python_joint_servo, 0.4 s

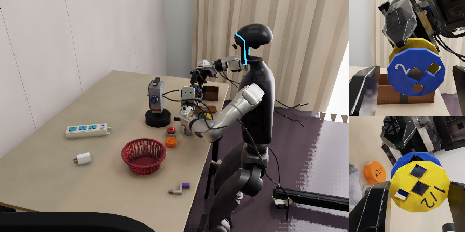R joints -65 -61 67 27 39 -70 54, 267 -42 188, -10 96 -26, 50 27 82, 39. L joints -48 49 -60 -1 -73 -24 -42, 263 -16 182, 11 -96 26, -99 -10 5, 53. Camera -97 1120 756, 32 -80 -51, -93 -37 0
right.servo_j([-1.128, -1.059, 1.164, 0.465, 0.687, -1.213, 0.950])
right.gripper.move(0.039)
left.servo_j([-0.835, 0.855, -1.055, -0.015, -1.271, -0.427, -0.739])
left.gripper.move(0.053)

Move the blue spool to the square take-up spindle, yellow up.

right.gripper.move(0.000)
left.servo_j([-0.747, 0.976, -1.023, 0.013, -1.331, -0.481, -0.896])
